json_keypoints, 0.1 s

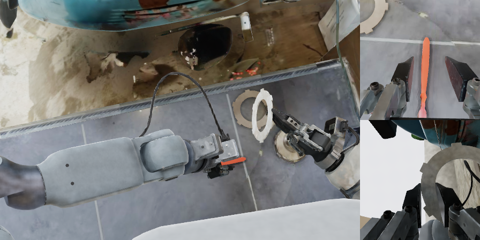R 284 -186 321, 70 69 17, 4 20 -98, 19. L 233 -115 63, 0 -54 -84, -99 -11 7, 38. Camera 114 31 1194, 21 -3 -98, -15 -99 0
{"right": {"points": [199.4, -268.5, 300.0, 283.1, -189.8, 339.8, 284.7, -181.9, 301.8]}, "left": {"points": [233.5, -49.9, 163.2, 204.2, -118.2, 64.6, 261.9, -112.1, 60.4]}}

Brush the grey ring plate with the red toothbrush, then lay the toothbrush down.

{"right": {"points": [199.5, -268.3, 299.9, 283.5, -187.6, 330.6, 284.3, -183.5, 311.0]}, "left": {"points": [233.3, -53.7, 156.5, 204.4, -117.7, 54.7, 264.5, -113.3, 52.7]}}
